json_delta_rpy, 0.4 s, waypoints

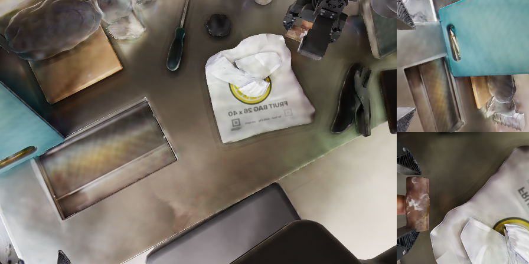R 430 -389 55, 1 -3 -100, 76 65 -1, 78. L 262 327 169, 77 -23 -60, -29 -96 0, 108. Camera 202 11 944, 15 -8 -99, -46 -89 0

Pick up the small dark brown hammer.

{"right": {"position": {"x": -1.2, "y": 0.2, "z": 27.4}, "rotation": {"roll": 0.0, "pitch": -0.7, "yaw": -0.2}, "grip": 0.35}}
